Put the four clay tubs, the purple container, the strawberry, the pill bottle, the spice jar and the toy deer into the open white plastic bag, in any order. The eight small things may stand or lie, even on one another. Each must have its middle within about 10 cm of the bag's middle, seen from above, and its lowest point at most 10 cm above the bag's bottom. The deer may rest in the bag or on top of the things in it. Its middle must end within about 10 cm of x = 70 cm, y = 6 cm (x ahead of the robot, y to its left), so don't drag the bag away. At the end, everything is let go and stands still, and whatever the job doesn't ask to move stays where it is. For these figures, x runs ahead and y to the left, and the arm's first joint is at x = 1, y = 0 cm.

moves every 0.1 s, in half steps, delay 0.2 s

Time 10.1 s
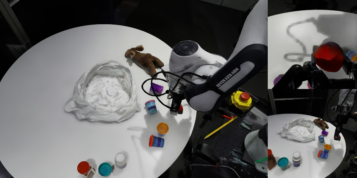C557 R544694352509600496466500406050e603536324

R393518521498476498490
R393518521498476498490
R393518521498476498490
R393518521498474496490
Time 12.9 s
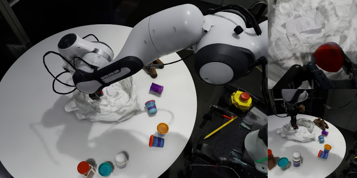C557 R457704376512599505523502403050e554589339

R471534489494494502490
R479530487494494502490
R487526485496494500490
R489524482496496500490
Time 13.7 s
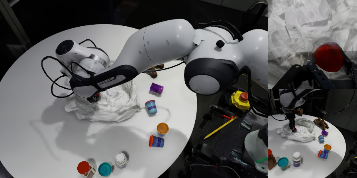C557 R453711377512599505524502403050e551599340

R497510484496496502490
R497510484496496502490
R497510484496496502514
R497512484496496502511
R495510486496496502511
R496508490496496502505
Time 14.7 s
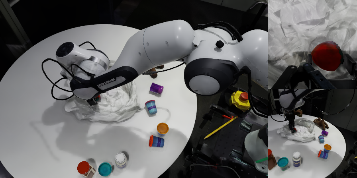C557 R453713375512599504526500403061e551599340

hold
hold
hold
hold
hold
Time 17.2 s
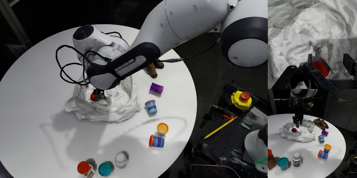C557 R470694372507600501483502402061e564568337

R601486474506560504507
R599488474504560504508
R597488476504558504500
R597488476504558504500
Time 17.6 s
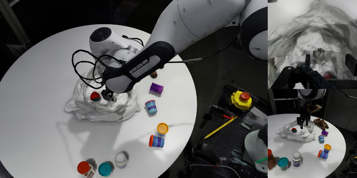C557 R482694369506600501455503411069e569560334

R597488476504558504500
R597488474502560504500
R597490472502560504500
R599490472502560504500
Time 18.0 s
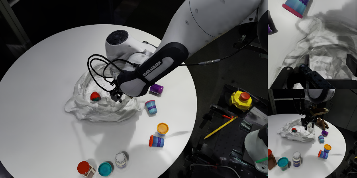C557 R493696367504600501432503427071e574554332

R597492472502558504500
R575488475502542504500
R569488477500536504500
R563488477500532502500
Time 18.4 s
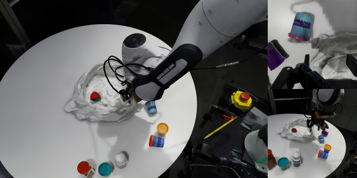C557 R505697365502600500414502448071e579550329

R559490479500532502500
R553492482502528502500
R541490482502520502500
R533492485500514502500
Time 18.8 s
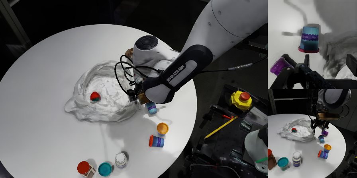C557 R513698364501600500408501462071e582547328

R529492485500512502500
R527494487500510502500
R528496489500510500500
R528496489500510500500
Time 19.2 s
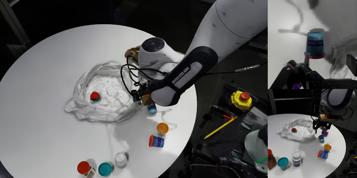C557 R516698362500600500405500468071e584546327

R526496489500508500500
R522494489500506500500
R518490489
R512488491
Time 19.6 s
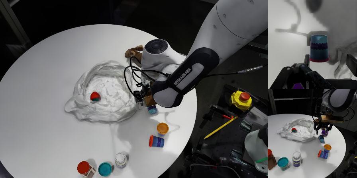C557 R519700362501600500404500470071e584546327

R510486492
R510486492
R510488492
R510488492
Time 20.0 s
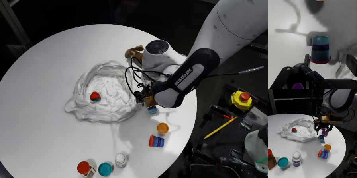C557 R520700362501600500404501471071e584546327

R506490494
R504494496
hold
hold
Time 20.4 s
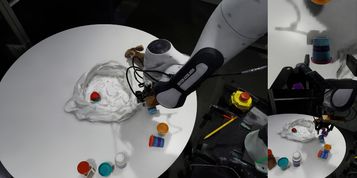C557 R521698361500600500404500472071e586545327

R500504502
R498504502
R498504502
R498504502
R498504502
R498504502
R498504502
R498504502
R498520508502494500500
R499536512500488500500
R497554512502486500500
R495568512500488500500
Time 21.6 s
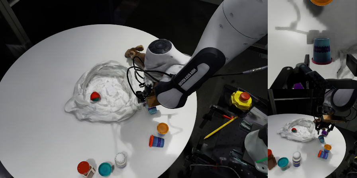C557 R521699360500600500404500472071e586545327

R492570508500492502500
R492568506
R492554504
R494542502
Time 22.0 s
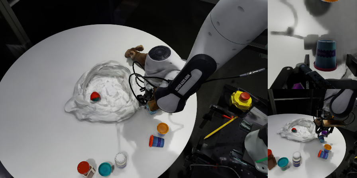C557 R522706361501600501405501468071e581548328

R494526500
R494516500
R492508500498498502491
R492504500498498502491
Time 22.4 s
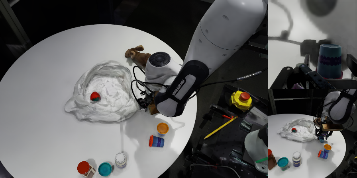C557 R523712361501600501406502467071e576552330

R492504500498498502487
R492506500498498502494
R492504500498498502460
R494504500498500502460
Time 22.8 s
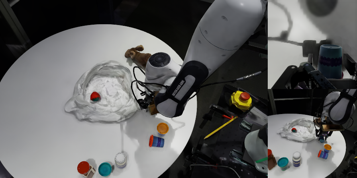C557 R523713361501600501406501467058e576552331

R494502502498500502460
R498502502498500502460
R498490502500500502460
R500478500500500500460
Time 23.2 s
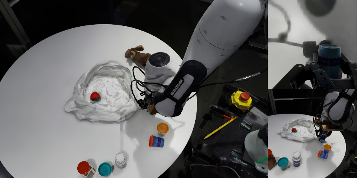C557 R522713361500600500406500467043e576553331

R500452500500500500460
R502426500
R504412498
R512406495
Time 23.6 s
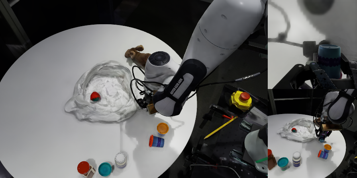C557 R521712362499600500406499467043e577552331

R518426491
R524448489
R528468489
R528480489
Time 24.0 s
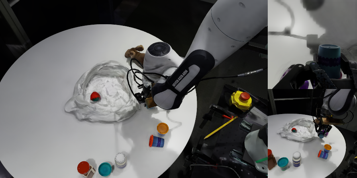C557 R519703363498600500406498467043e582547329

R526484491502500494490
R522484491
R518482491
R512484493
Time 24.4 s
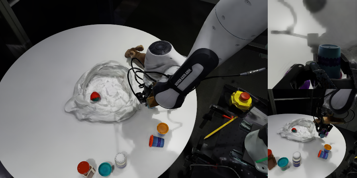C557 R520701362499600500406499466043e584546328

R506488496
R502494500
hold
R498504502
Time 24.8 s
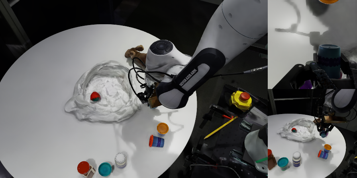C557 R522699361500600500406500467043e586544327

R498506502
R498506502
R498506502
R496506502
R496506502
R496506502
R496506502
R496506502
R496504502
R494502502
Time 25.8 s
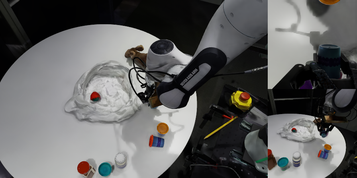C557 R523699361500600500406500467043e586544327

R494500502
R494500502
R496500502
hold
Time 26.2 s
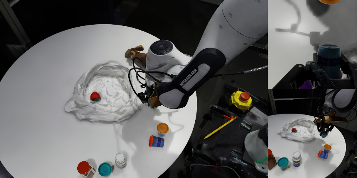C557 R522699361501600500406501467043e586544327

hold
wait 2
R482490507
R465480516500498500490
R441476525500496500490
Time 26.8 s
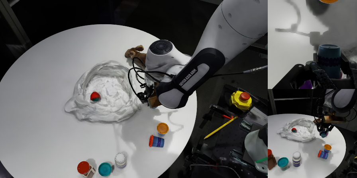C557 R522699362500600501406500467043e586545327

R429476531498494498490
R421480535498494496490
R418484538498492496490
R416490540498490496490
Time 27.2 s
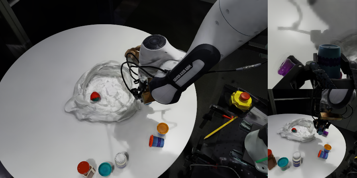C557 R514695365498600501406499466043e584545327

R414492540498490496490
R414494540498488496490
R414496540496488494490
R414496540496488494490
